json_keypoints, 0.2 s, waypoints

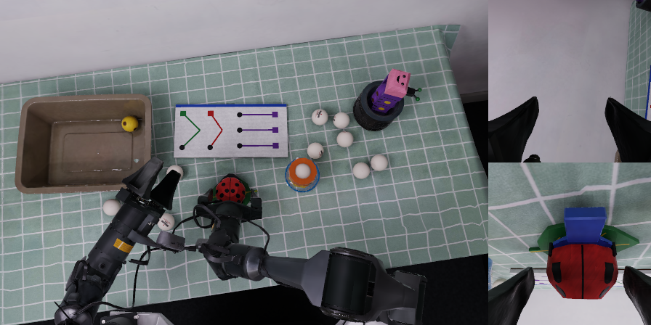R 270 19 44, 64 -13 -76, 18 98 -2, 89. L 294 128 269, 75 -66 4, -12 -20 -97, 74. Camera 123 6 1002, 22 -3 -97, -14 -99 0
{"right": {"points": [193.1, 35.3, 134.9, 260.0, -34.4, 45.2, 279.6, 72.8, 42.8]}, "left": {"points": [203.3, 207.2, 264.8, 287.9, 119.1, 223.9, 299.6, 137.8, 314.9]}}

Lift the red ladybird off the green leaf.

{"right": {"points": [198.1, 35.2, 128.4, 265.0, -33.8, 37.9, 284.5, 74.3, 36.6]}, "left": {"points": [203.3, 207.2, 264.8, 287.9, 119.0, 223.5, 299.8, 138.0, 315.2]}}
